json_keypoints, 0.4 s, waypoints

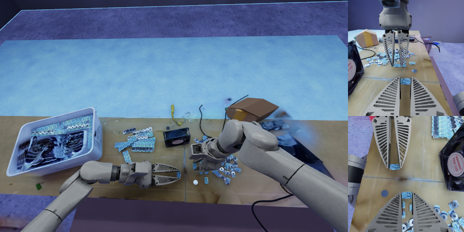R 581 -69 34, -3 30 -95, 99 10 0, 25. L 540 20 36, 10 -90 -43, -99 -11 0, 26. Camera 394 -9 759, 52 6 -85, 4 -100 -4
{"right": {"points": [585.6, -104.8, 148.5, 559.0, -71.3, 34.1, 604.0, -66.7, 33.9]}, "left": {"points": [528.3, 127.6, 87.4, 517.0, 17.3, 36.2, 562.4, 22.1, 36.1]}}

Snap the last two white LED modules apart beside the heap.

{"right": {"points": [606.1, -104.1, 139.2, 593.1, -78.7, 22.2, 613.0, -76.6, 22.2]}, "left": {"points": [528.3, 127.0, 88.0, 530.1, 18.0, 36.9, 549.9, 20.2, 36.8]}}
